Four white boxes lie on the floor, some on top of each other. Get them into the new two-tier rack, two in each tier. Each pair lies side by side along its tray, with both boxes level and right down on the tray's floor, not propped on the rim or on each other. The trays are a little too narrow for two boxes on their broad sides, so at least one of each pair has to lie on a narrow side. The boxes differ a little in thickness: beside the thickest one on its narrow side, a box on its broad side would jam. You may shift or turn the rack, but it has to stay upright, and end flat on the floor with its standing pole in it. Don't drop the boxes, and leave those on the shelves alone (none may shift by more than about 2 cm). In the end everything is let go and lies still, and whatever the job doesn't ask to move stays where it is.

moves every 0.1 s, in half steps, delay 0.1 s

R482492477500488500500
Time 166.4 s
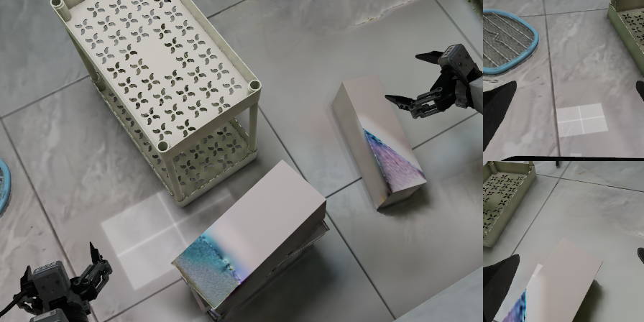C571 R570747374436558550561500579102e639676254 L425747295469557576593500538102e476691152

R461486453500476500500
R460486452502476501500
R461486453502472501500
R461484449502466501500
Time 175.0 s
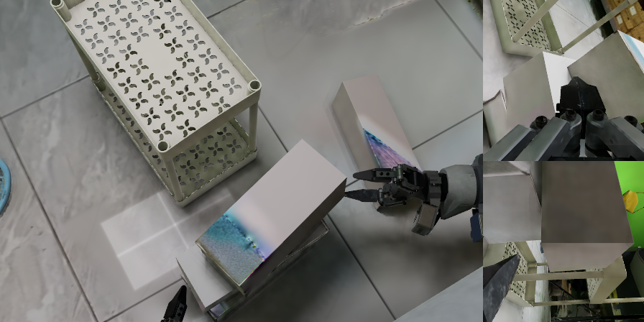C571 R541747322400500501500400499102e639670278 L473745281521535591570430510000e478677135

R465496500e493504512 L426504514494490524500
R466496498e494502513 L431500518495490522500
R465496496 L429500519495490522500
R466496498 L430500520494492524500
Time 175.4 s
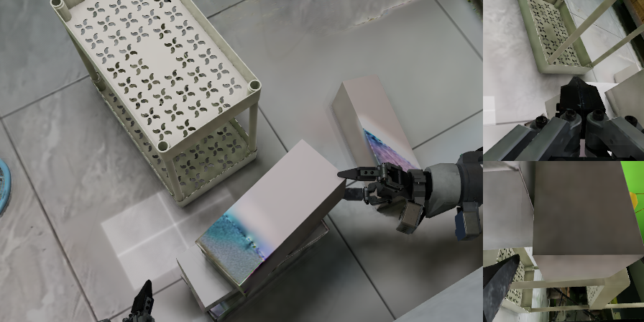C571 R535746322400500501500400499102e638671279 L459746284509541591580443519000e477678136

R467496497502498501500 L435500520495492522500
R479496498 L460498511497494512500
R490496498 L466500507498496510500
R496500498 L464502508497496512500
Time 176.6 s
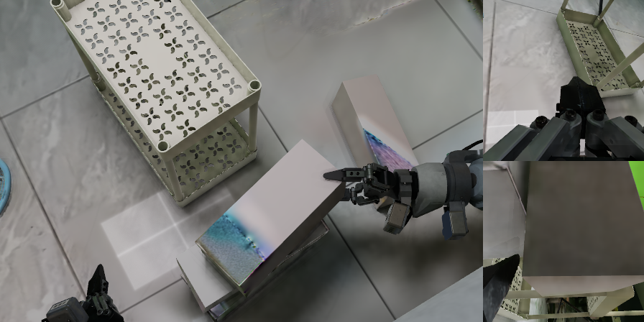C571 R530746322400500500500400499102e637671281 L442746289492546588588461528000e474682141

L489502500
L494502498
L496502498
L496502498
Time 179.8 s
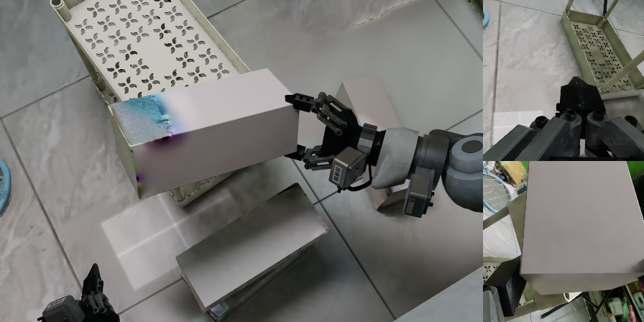C571 R506703335407512536508413549081e649646285 L440747289491546588588463529000e474683141

R450444516474520504490
R452452516475520507490
R452456516475520507490
R454464517474520504490
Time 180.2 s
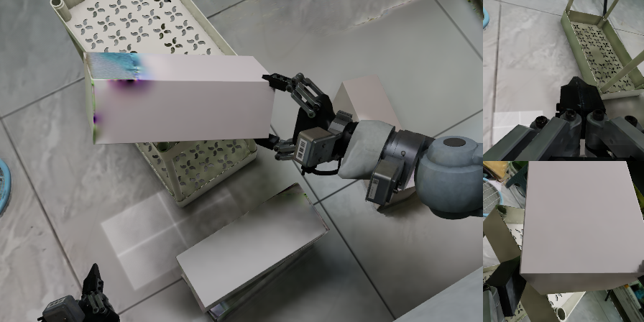C571 R498697339414519547518425564081e646655284 L440747289491546588588463529000e474683141

R454464517473520506490
R456470516475522507490e450592481
R457474514475522507490e438594482
R459478515475522507490
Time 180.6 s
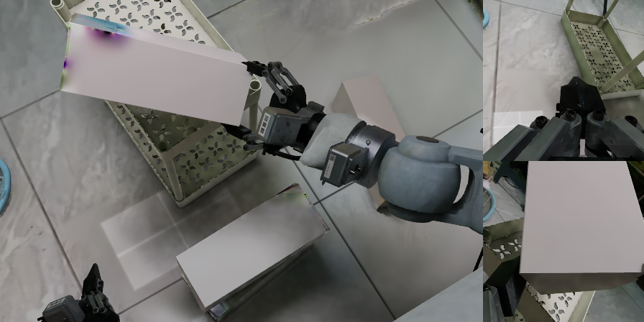C571 R490695343423529556531440574081e636670282 L440747289491546588588463529000e474683141

R458480517475522507490
R459486515473522506490
R459486515475522507490
R461490516480520502490
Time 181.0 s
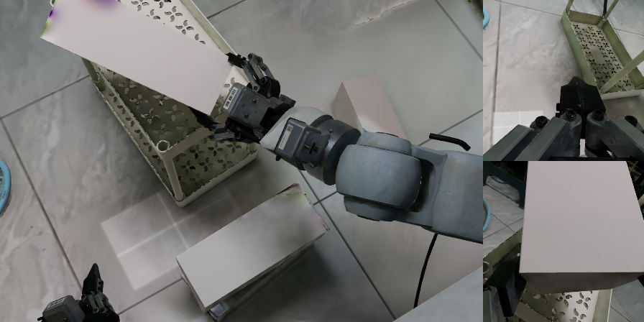C571 R483694346432538562548458578082e623679290 L440747289491546588588463529000e474683141

R460496518478520499490e428442639
R459496519478520501490e417476593
R458492521479522504490
R461496520477522503490
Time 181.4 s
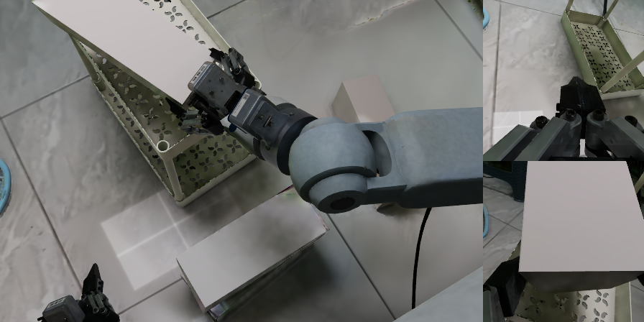C571 R476695349442550564560473575082e609673312 L440747289491546588588463529000e474683141

R464500519476522505490e418516528
R465496526478524506490
R464500524476524505490
R466502524474526504490e422500525
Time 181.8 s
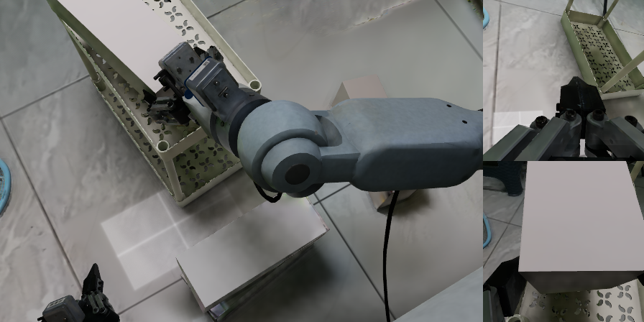C571 R469698351452562562572489568082e593676316 L440747289491546588588463529000e474683141

R467504527474526504490e429482533
R476522525486516503490
R484542513495506502490
R496544505e506480516
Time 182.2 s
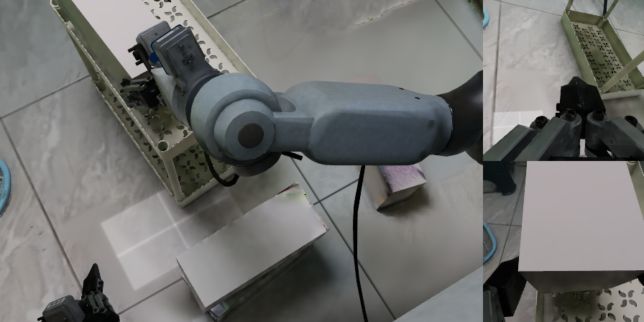C571 R464702355458568560581499559082e583676319 L440747289491546588588463529000e474683141

R497538497e509470524
R499524506
R499524506
R498522504e503482514
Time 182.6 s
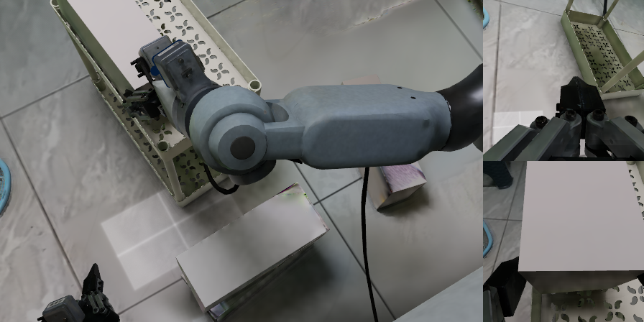C571 R464710354458569559581499559082e585673322 L440747289491546588588463529000e474683141

R499518502e503476519
R499510506
R499508506
R499512506
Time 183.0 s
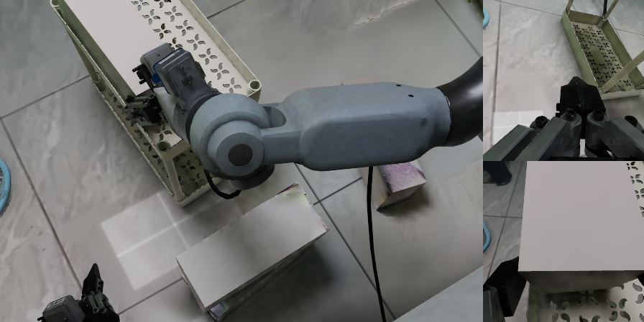C571 R464713354458569559580499559082e585671323 L440747289491546588588463529000e474683141

R500514504e501486509
R499512502e499482513
R500502504
hold
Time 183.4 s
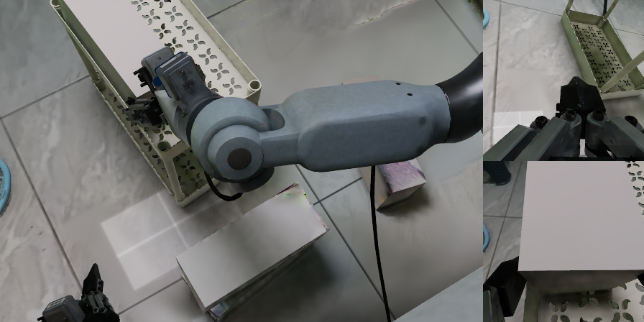C571 R464715354458569559581499559082e586669324 L440747289491546588588463529000e474683141

hold
hold
hold
R501502503500500500516
R501502503500500500516
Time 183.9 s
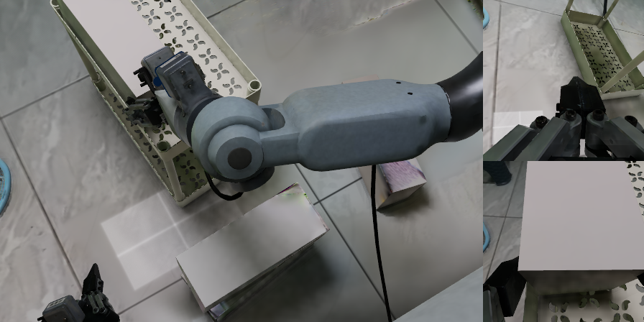C571 R464715354457569559580499559082e586669324 L440747289491546588588463529000e474683141

R502502501500500500514
R499500497500500500505
hold
hold
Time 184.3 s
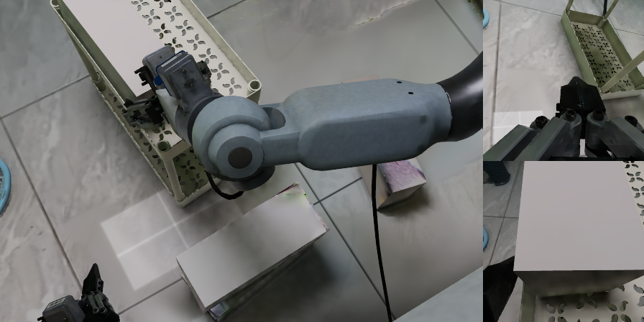C571 R464715354458569559581499559096e587668324 L440747289491546588588463529000e474683141

hold
R515474476
R533448453
R536450441502486510505
R537470440506476516505
R544502447508472517500
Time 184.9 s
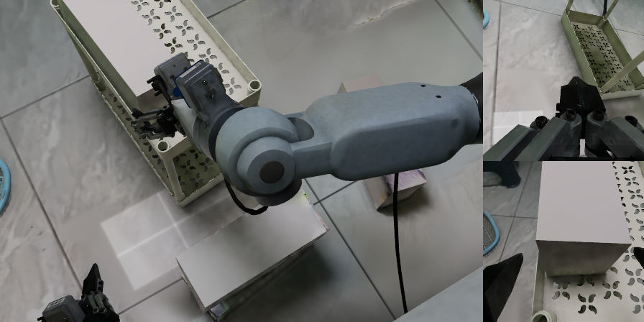C571 R471706346450564558576501565100e597665322 L440747289491546588588463529000e474683141

R536516446507468518500
R539526454506470518500
R539526454506470518500
R539528456506470516500
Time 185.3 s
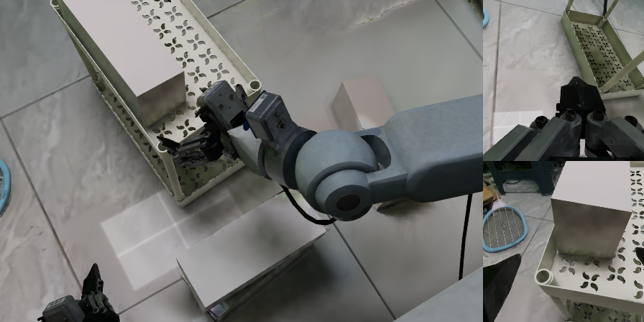C571 R477709335426549545555507583100e621656315 L440747289491546588588463529000e474683141

R540528458506472516500
R539528460506472518500
R542534463506472516500
R546538468509472515500
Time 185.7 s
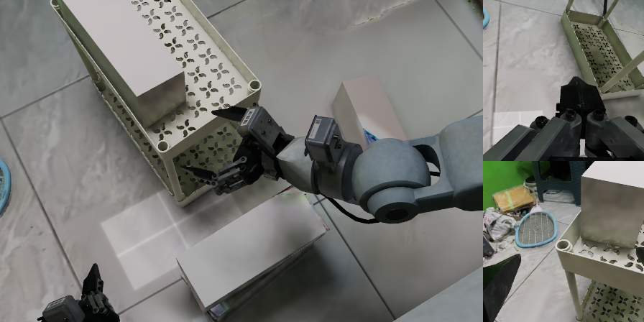C571 R483711327412536531537509592100e632649310 L440747289491546588588463529000e474683141

R550538469509470515500
R558544472509470510500
R560546478508470508500
R564548484509470504500
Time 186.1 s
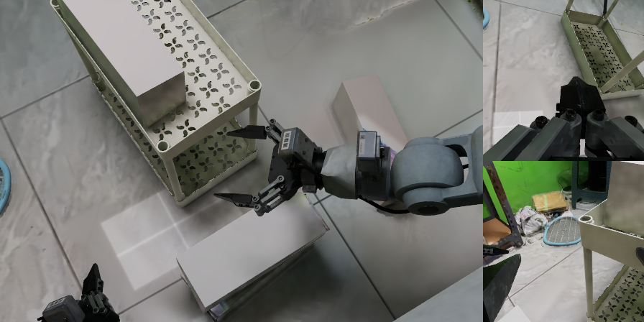C571 R492717319404524511513506599100e637644307 L440747289491546588588463529000e474683141

R567550490510470502500
R549538497506480501500e509502489
R550540504507484494500e509502489
R556536502507480494500
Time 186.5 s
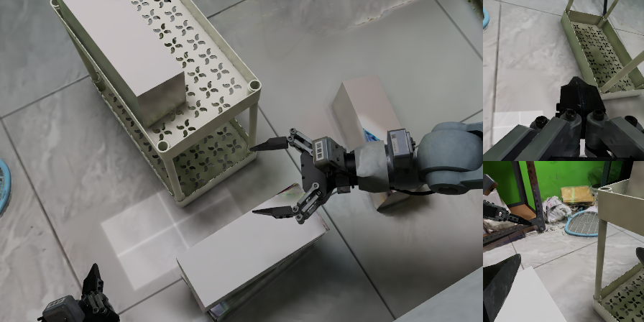C571 R503724315403523494494501600100e638643306 L440747289491546588588463529000e474683141

R560540508508482492500
R559542514509484489500
R561542515510482487500
R564544519510482487500
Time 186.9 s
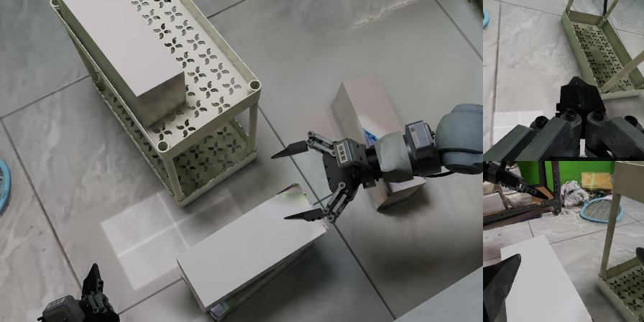C571 R515732315407531481479496598100e639642305 L440747289491546588588463529000e474683141

R541528515506492492500
R540528517505492489500e506502492
R552536511506486485500e506504492
R558540523509488484500
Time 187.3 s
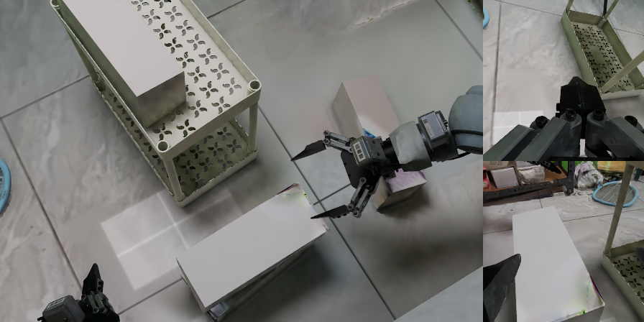C571 R525739317412539474469494595100e639641305 L440747289491546588588463529000e474683141

R539526517507492490500
R533522514506492492500
R529520513505492493500
R527518514505494493500
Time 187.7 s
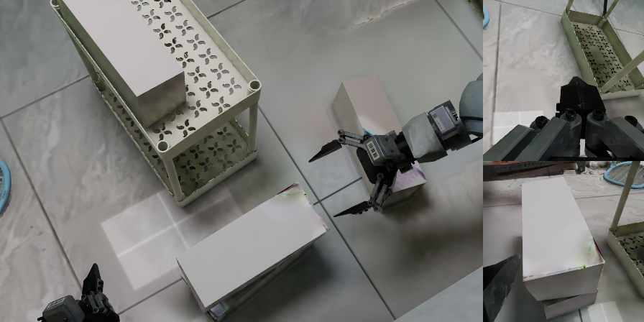C571 R533745319417546469462493592100e640641305 L440747289491546588588463529000e474683141

R521514511504494495500
R518512510502496494500
R514510508502496494500
R513508506
